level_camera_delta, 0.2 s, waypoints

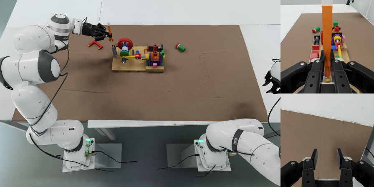R 709 906 445, 1 100 0, 16 0 -99, 42. L -206 823 782, 94 33 -5, -5 0 -100, 12. Camera 1049, -2 91 42, 100 2 0

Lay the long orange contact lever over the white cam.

R500500500500500500501 L502521497499498492488
